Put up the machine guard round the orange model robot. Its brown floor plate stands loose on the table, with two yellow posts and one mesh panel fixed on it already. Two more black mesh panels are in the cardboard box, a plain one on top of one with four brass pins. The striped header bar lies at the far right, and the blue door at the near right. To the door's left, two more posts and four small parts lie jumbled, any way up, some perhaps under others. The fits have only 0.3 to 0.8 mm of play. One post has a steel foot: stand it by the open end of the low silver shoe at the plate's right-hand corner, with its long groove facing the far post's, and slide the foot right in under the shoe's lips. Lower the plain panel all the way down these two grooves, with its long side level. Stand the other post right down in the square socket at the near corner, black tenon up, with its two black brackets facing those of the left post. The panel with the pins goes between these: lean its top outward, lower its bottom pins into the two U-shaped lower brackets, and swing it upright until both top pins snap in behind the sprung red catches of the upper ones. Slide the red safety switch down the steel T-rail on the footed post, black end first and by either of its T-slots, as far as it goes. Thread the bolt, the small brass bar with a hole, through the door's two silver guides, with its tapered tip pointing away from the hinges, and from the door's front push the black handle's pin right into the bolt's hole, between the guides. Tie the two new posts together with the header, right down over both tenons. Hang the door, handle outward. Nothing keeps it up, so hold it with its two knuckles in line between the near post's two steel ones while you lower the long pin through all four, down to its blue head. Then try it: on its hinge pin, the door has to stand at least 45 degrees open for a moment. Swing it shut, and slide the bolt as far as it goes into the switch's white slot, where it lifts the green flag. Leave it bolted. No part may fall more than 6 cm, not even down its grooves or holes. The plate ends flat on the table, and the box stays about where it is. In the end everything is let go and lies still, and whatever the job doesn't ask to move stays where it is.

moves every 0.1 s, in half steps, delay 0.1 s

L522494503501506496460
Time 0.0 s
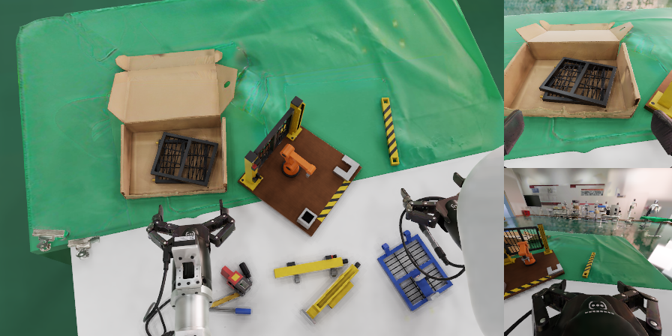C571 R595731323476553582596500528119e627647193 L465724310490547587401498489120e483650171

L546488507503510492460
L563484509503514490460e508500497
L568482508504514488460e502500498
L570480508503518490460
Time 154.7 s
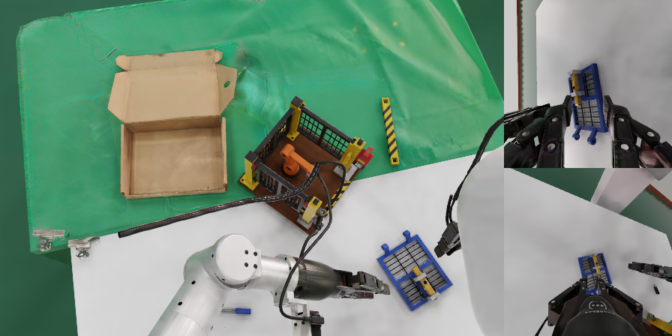C571 R602729281466586463410459486022e652623262 L562726260582556494556420523036e458650214

R541502520489532519500 L466480511472478500500
R534502515492534515500e502498500 L466482511472478500500
R529500512496536512500e519490483 L466480511472478498500
R541504508497538504500 L464484513470478500500
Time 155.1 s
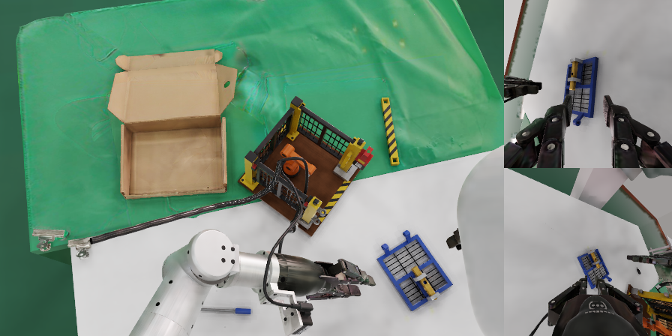C571 R606729284448579467415447507022e653623260 L555724262583556495551427545036e454647213

R534502503500538502500 L464486513470478500500
R526500502502538502500 L466482513472478500500
R521498497506536503500 L464484511470478500500
R517500492508534501500 L466482511472478500500
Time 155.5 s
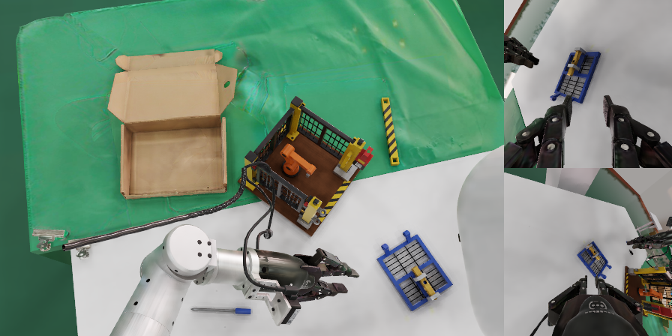C571 R612729287439578485422444529022e660619250 L547721264583555497542441569036e451644212

R512502486512532498500 L466484513472478500500
R507502481515532496500 L466482511472478500500
R502500470517528496500 L466484513470476500500
R499502467517528494500 L466484513472476500500
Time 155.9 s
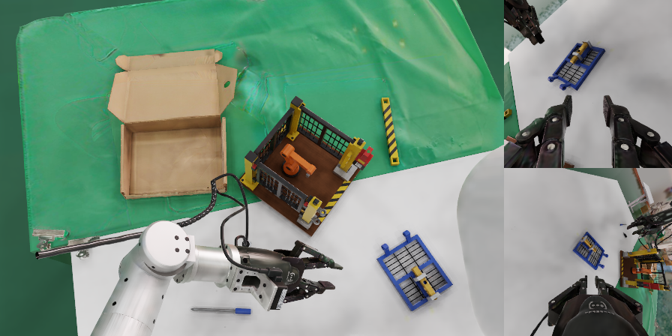C571 R614728288438578510431440541022e669608236 L539719266583555499529458586036e447641212

R493504463519524493500 L468488511471478502500
R488504460523518493500 L471488508471478502500
R480506459519512495500 L476492509473476502500
R489506466513508496500 L489496504486486502500
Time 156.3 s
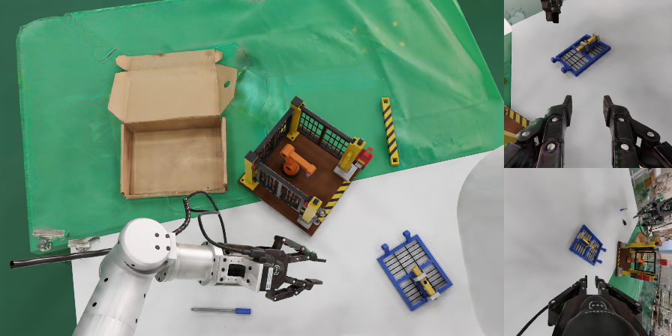C571 R612728285446576537435435539022e672599225 L531717269582558502511482598036e443637211

R484502469519510495500 L492496503486488502500
R483500479531512493500 L483496504475480502500
R476498470531516494500e457554352 L477496507473476504500
R483496481533516493500e438558357 L479496507473476506500
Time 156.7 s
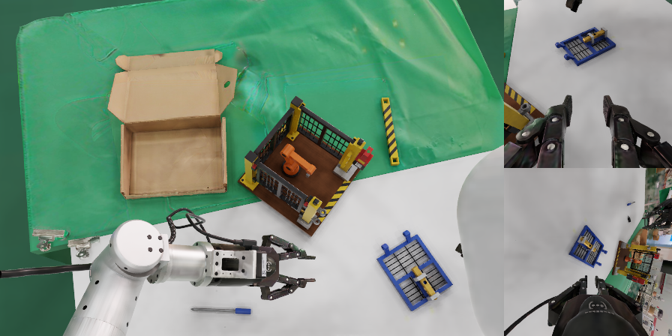C571 R609728281451571551434432531022e668604209 L527718270580560503500495600036e441635210

R478494483535514495500 L481496505475476504500
R488496488529512496500 L481496505475478504500
R493500491519512497500 L481498503473476504500
R498498502510506498500 L481496507473476504500
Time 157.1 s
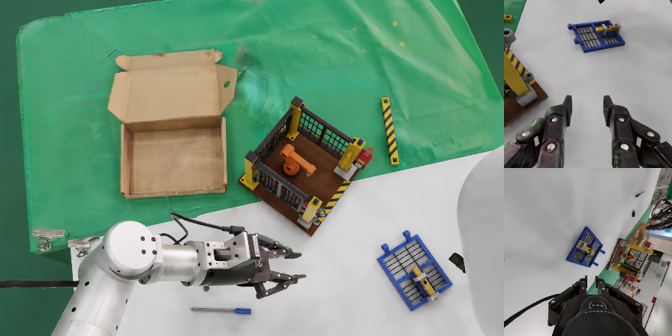C571 R605727277459560569433429521022e656614186 L522718271576565505481515597036e439631210

L479498505473478504500
R501496506 L479496505475478504500
R501496506 L479498505473476506500
R499498504 L481498505473476506500
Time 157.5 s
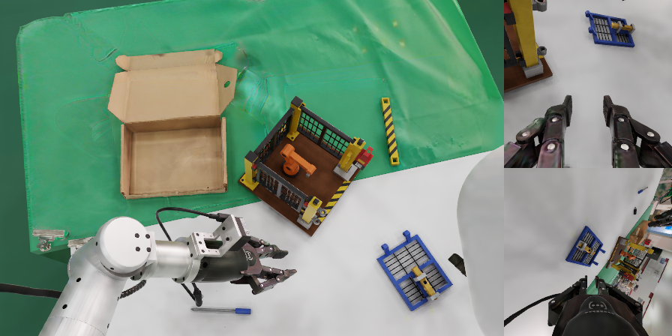C571 R605727277461558571433429521022e652616183 L515719272571570504460535585036e437628211

L481496507475478504500
L481500503477478507500
L483506504476476509500
L490508502478474511500
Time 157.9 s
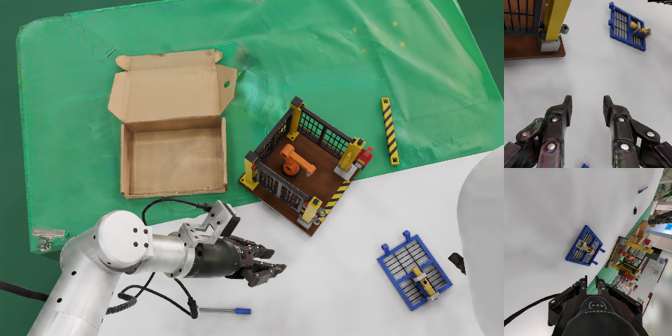C571 R605727277461558572433429520022e652616183 L511720273567574504445546570036e435626212

L492508503482474513500
L496508499484474514500
L496510497482474513500
L496510497482476512500e503506505
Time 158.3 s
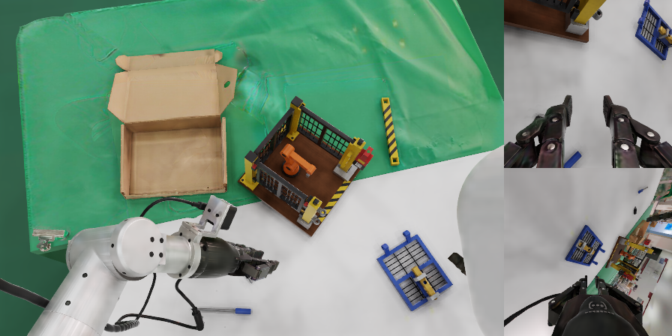C571 R605727277461558572433429520022e652616183 L507723274557582505427547549036e434623212

L496508499482474512500e505510507
L500508498482474512500
L500510498482476513500
L500510498480476513500
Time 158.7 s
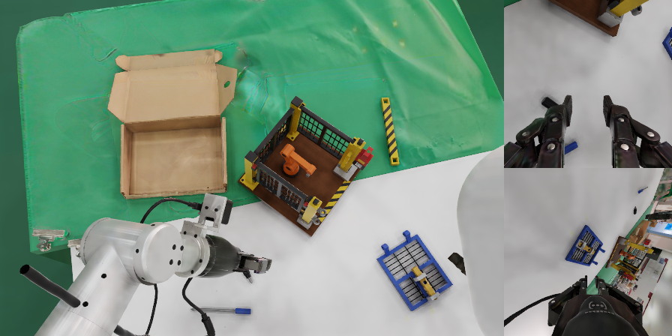C571 R605727277461558572433429520022e652616183 L503727274546589504414543526036e435624214

L500510500482474512500
L498510500482474512500
L499512496480476513500
L498512500480476513500
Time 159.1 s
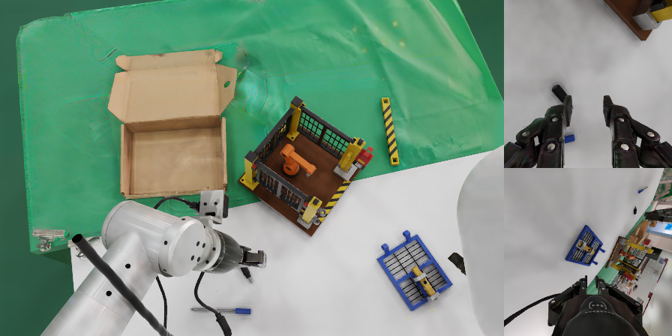C571 R605727277461558572433429520022e652616183 L499730274534594499406534498036e438628220

L498512500482474513500
L494512499482474513500
L496512497480474513500
L494514501480474513500
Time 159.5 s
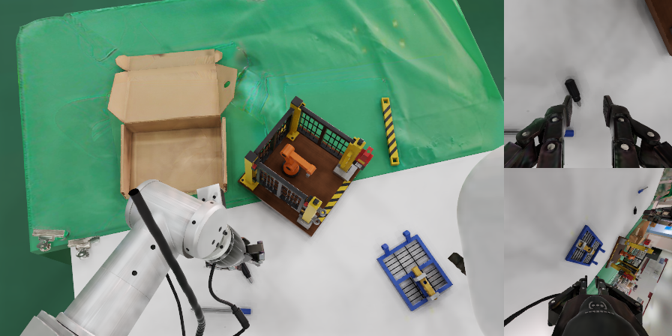C571 R605727277461558572433429520022e652616183 L496733273525596492405523477036e442631226

L496512501482476512500
L500508500489486508500
L502506498491488507500
L501506496489486506500e508492529
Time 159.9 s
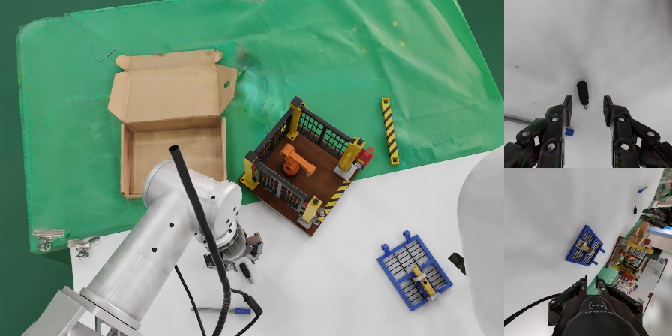C571 R605727277461558572433429520022e652616183 L494736274518597485409511461036e446634233

L500506498489488506500e507488533
L498506502491490507500
L500506500491488505500
L500506498491486507500
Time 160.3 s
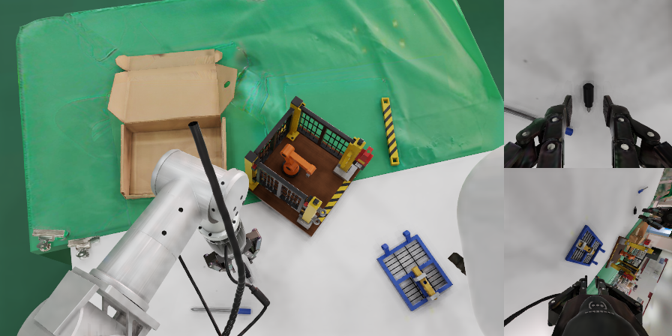C571 R605727277461558572433429520022e652616183 L492737274514597480413502450036e448633239

L504502499493492503500
L508498497e500492512
L507498497e497490508
hold
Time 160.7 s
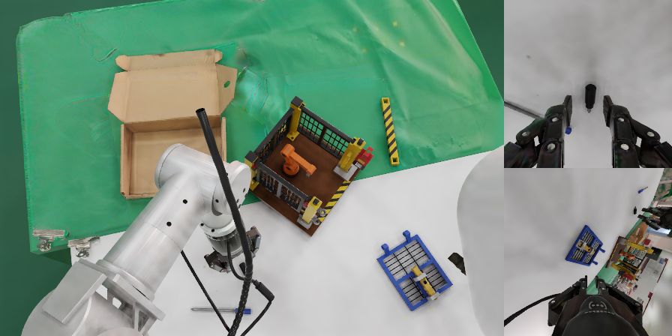C571 R605727277461558572433429520022e652616183 L492738273513597478415499447036e450633241

L506498499
L508498499
L506500499
L504500499
